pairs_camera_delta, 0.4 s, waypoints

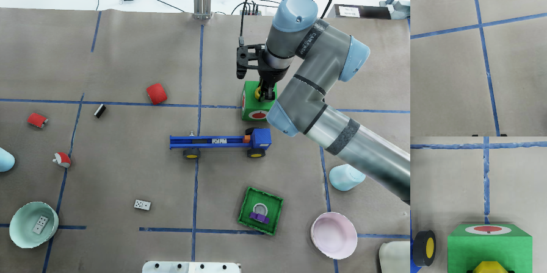R 171 -132 799, -1 34 94, 4 -94 34, 41. L -846 -29 620, -4 38 92, 99 17 -3, 26. Camera 807, 1 -35 -94

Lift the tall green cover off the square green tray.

R: position x=+1 y=+0 z=+1 rotation rx=-0.1 ry=+0.0 rz=+0.0 grip=-35 | L: grip=-1
